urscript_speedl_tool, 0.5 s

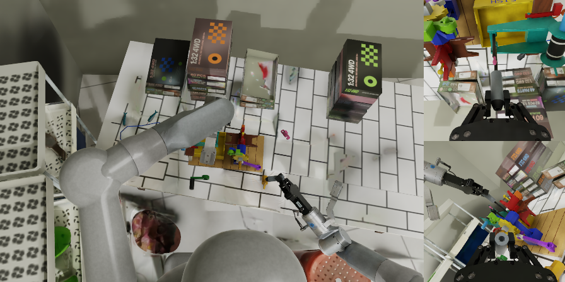R 240 1090 315, -63 -14 77, 42 76 49, 17. L 34 1026 490, 7 93 35, -98 -1 20, 17. Camera 1236, 1 93 38, 100 -2 0

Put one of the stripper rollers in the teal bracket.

speedl(in_tool([0.000, 0.000, 0.000, 0.00, 0.00, 0.00]), a=5) # right
rq_move(242) # right
speedl(in_tool([0.008, -0.001, 0.021, 0.00, 0.00, 0.00]), a=5) # left
rq_move(242) # left
